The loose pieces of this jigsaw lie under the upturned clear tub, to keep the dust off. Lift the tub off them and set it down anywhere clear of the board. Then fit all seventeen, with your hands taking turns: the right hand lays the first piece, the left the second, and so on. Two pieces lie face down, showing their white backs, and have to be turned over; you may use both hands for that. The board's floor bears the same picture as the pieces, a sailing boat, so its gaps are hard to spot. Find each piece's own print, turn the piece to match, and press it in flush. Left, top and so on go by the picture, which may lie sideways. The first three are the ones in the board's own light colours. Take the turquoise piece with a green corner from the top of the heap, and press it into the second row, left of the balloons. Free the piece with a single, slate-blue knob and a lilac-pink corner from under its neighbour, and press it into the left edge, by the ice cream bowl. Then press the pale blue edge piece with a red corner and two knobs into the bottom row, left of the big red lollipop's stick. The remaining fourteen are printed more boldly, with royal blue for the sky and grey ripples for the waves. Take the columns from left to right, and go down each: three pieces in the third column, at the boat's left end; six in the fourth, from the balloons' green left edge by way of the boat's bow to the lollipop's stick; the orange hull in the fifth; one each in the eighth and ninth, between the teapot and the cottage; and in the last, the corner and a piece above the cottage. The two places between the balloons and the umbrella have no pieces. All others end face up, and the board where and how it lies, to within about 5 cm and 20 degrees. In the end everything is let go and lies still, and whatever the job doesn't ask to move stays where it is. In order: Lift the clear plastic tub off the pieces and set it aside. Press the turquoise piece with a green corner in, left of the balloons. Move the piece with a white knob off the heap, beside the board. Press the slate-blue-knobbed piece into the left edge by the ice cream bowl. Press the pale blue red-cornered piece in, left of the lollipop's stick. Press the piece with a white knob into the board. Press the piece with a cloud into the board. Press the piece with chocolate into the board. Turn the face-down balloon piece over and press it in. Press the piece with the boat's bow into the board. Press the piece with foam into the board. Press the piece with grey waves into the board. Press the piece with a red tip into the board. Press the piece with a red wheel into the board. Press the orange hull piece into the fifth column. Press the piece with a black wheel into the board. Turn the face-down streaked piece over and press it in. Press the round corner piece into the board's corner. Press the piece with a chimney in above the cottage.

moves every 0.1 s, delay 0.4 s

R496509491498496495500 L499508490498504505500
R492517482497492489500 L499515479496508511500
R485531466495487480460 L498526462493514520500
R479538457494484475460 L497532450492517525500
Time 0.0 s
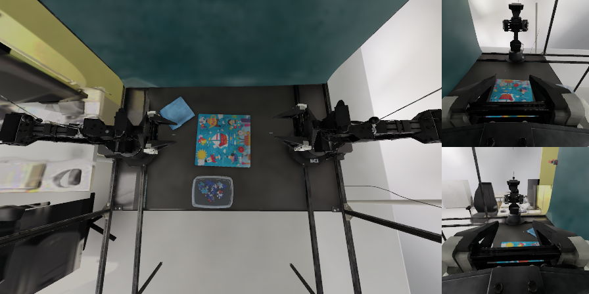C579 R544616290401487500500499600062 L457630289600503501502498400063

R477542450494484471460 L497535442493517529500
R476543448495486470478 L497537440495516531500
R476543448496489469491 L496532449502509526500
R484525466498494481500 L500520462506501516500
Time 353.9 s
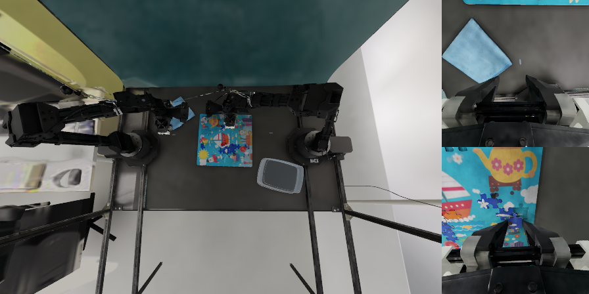C579 R510699328502600499503501600026 L436674313500600499497499400049

R496499503
R497499502
hold
hold
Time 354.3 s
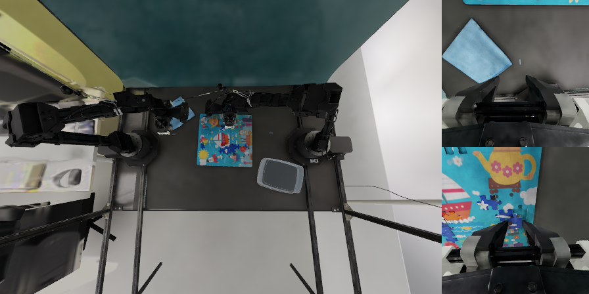C579 R509699329502600499503501600026 L436674313500600499497499400049

hold
R496503504500500501490
R492507507500500502490
R494506506
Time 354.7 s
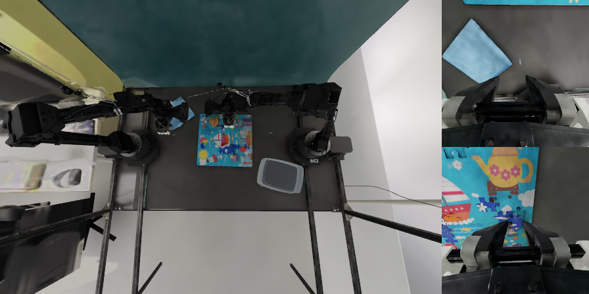C579 R509698330501600499503501600026 L436674313500600499497499400049

R497503503
hold
hold
hold
R502498495
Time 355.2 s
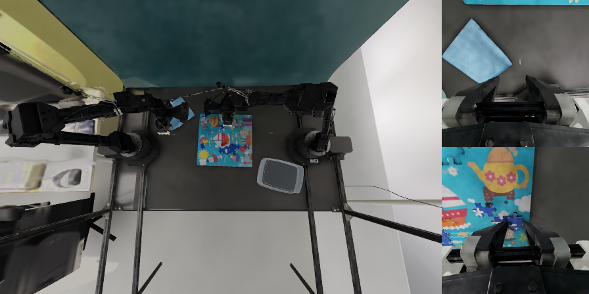C579 R507700331500600499503501600026 L436674313500600499497499400049

R504495491
R505496492
R503494493
R499497499
R495500503
R496499503
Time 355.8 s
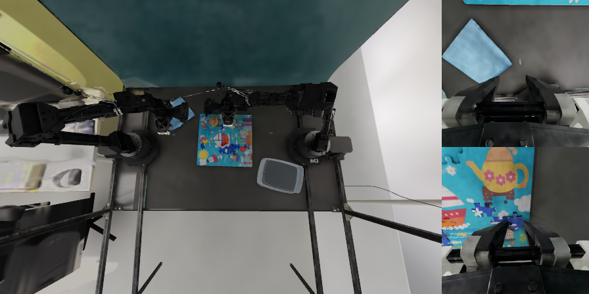C579 R507701331500600499503501600026 L436674313500600499497499400049

R498500500
hold
hold
R504498498
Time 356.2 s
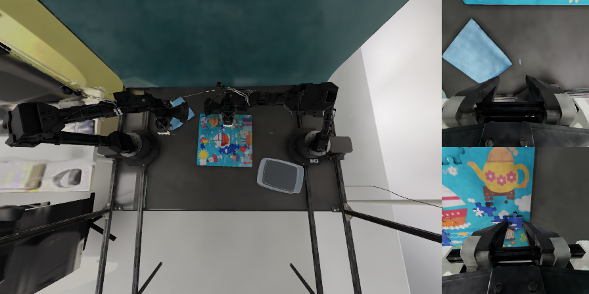C579 R507700331499600499503501600026 L436674313500600499497499400049

R508496496
R508496496
R505495497
R499497500
R495500502
R495499501
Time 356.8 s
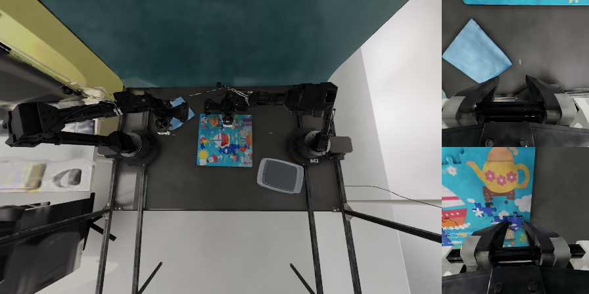C579 R507701331500600499503501600026 L436674313500600499497499400049

R498501500
hold
hold
hold
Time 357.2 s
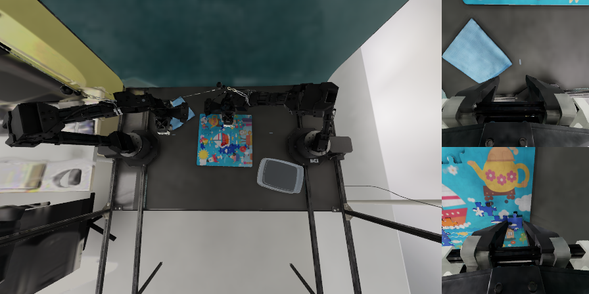C579 R507700331499600499503501600026 L436674313500600499497499400049

R500500499500500500514
R500500500500500500509
R500500499500500500506
hold
hold
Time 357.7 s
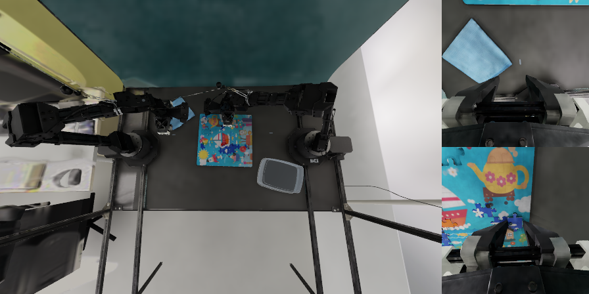C579 R507700331499600499503501600027 L436674313500600499497499400049

hold
hold
hold
hold
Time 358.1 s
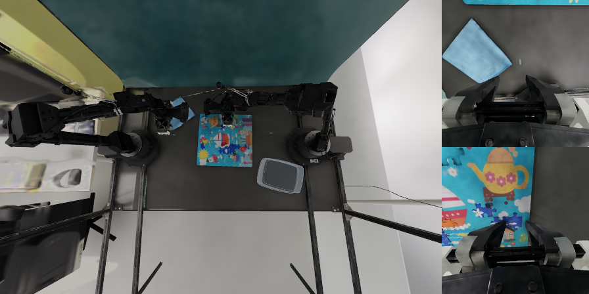C579 R507700331499600499503501600034 L436674313500600499497499400049

hold
R500499500500500499473
R501499500500500498473
R501500501500501499484
hold
R500503501
R500505500
R500505500
